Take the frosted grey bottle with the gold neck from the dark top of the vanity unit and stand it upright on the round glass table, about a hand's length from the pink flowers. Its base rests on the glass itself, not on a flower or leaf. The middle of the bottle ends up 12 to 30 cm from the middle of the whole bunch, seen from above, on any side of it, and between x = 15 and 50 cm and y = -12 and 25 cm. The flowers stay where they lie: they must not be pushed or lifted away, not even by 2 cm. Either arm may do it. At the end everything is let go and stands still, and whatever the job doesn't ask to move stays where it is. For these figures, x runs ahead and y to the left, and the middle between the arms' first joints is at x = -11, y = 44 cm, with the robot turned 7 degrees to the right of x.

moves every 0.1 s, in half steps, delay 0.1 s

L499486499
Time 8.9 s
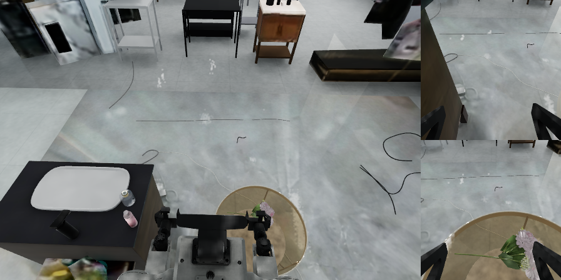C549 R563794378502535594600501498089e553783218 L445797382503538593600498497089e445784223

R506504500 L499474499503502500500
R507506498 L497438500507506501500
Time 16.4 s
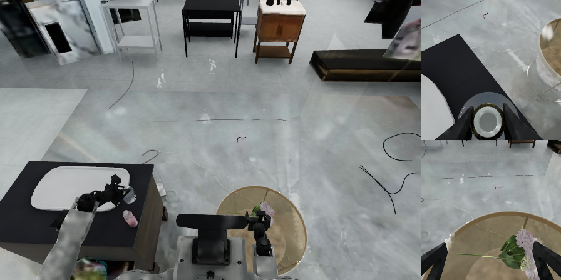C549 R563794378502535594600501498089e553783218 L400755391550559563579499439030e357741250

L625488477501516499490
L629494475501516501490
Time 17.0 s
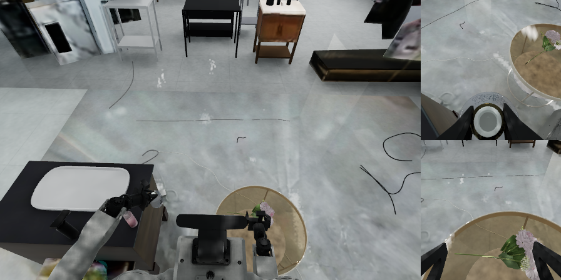C549 R563794378502535594600501498089e553783218 L438758383559558556570498428030e356742257

L610544475501512501490
L602556475503508500490
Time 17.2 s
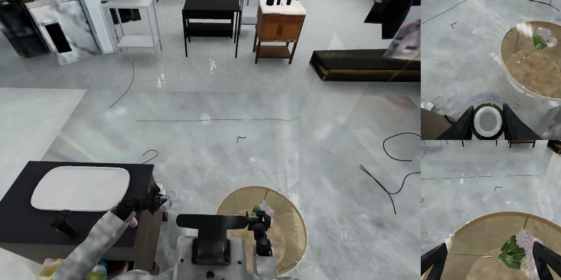C549 R563794378502535594600501498089e553783218 L446762380561559554567498426030e356742259

L596564476503506500490e522536527
L591576476e528542520
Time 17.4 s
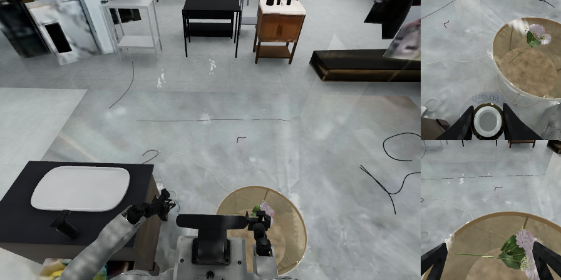C549 R563794378502535594600501498089e553783218 L459771376562559552565498424030e359746262

L581580478503506500490
L573588481
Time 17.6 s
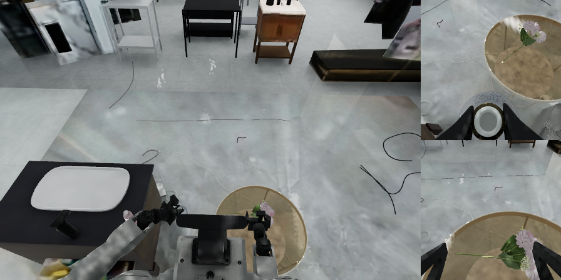C549 R563794378502535594600501498089e553783218 L466778373563559550563498423030e361749263

L573596481500502500490
L575600476
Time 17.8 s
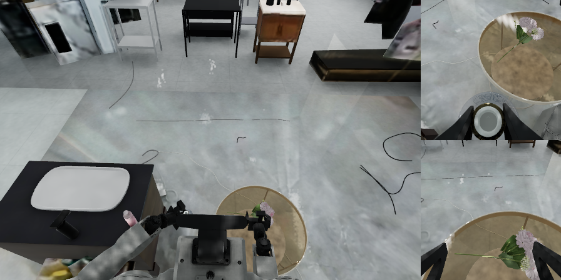C549 R563794378502535594600501498089e553783218 L473787371563559550563499422030e365755263

L575598476500502500490
L579596474
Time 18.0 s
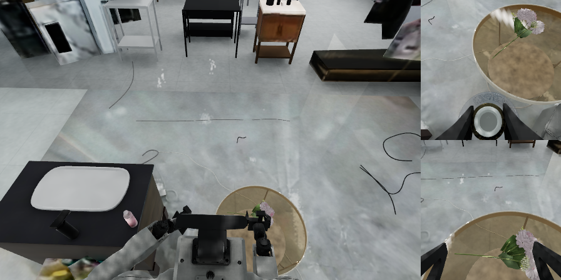C549 R563794378502535594600501498089e553783218 L480798368563559550562499422030e370761263

L579598477500504500490
L584594478499508499490
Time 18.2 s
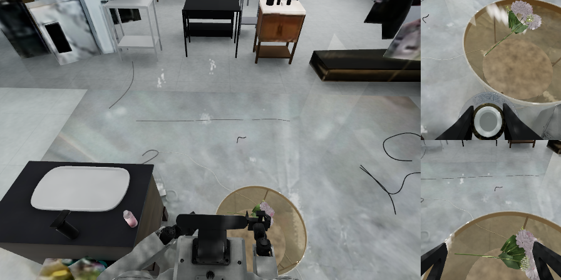C549 R563794378502535594600501498089e553783218 L488808365564560549561499421030e376766262

L585588482500508500490
L590578489500512500490
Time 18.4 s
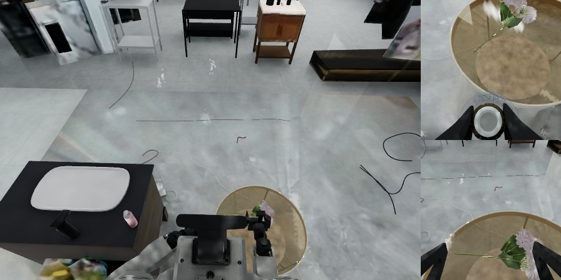C549 R563794378502535594600501498089e553783218 L497820362565560546558499419030e383773263

L600572490500516500490
L605558499500522500490
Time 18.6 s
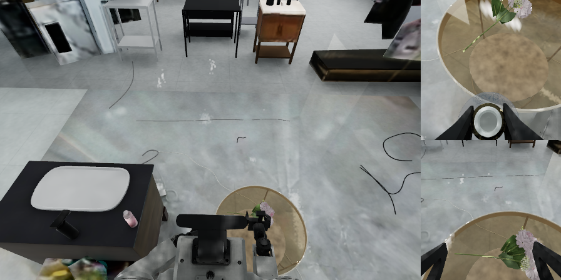C549 R563794378502535594600501498089e553783218 L506828360567561542554499416030e390777265

L609546503501528499490
L613528514501534499490e575536572
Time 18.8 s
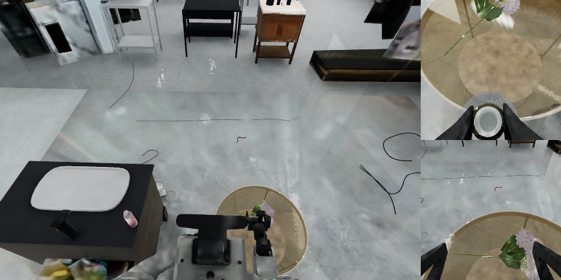C549 R563794378502535594600501498089e553783218 L514833359570561537548498412030e394780269

L613514523503536500490e577530582
L610502530503534500490
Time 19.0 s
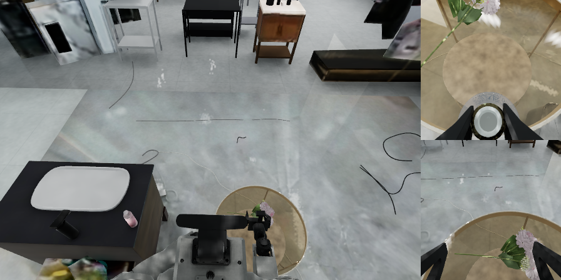C549 R563794378502535594600501498089e553783218 L524836359574561527536498407030e401783276

L572494524504522498490
L571496520503524500490
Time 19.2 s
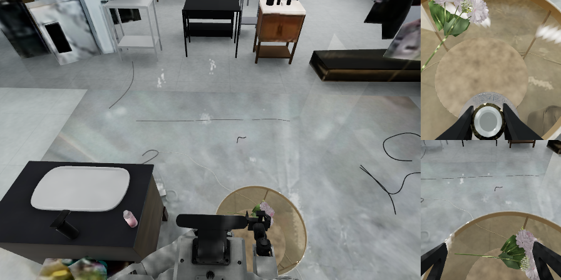C549 R563794378502535594600501498089e553783218 L534836362577561520526498403030e407785284

L573514511501526501490
L573536511499528504490
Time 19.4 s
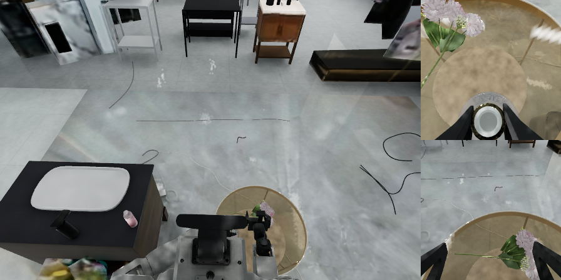C549 R563794378502535594600501498089e553783218 L540836363579560514518498402030e412785290

L556530515501518499490
L536526511501510499490
